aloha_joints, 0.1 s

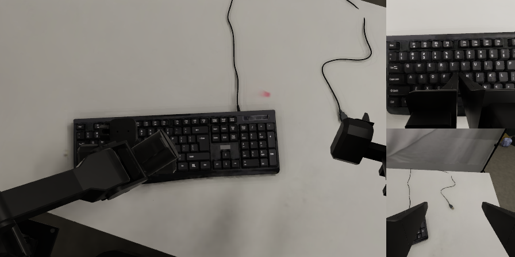R joints -1 70 75 -45 1 0, 352 -299 302, 75 -2 -66, -2 -100 1, 86. L joints -45 94 49 -33 -22 -59, 257 127 36, 40 13 -91, 29 -96 -1, 0. Camera 124 -41 956, 22 6 -97, 25 -97 0
[-0.781, 1.636, 0.851, -0.582, -0.387, -1.038, 0.00, -0.014, 1.225, 1.302, -0.791, 0.011, -0.002, 1.00]

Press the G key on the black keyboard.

[-0.811, 1.619, 0.897, -0.670, -0.390, -1.071, 0.00, -0.014, 1.225, 1.302, -0.791, 0.011, -0.002, 1.00]
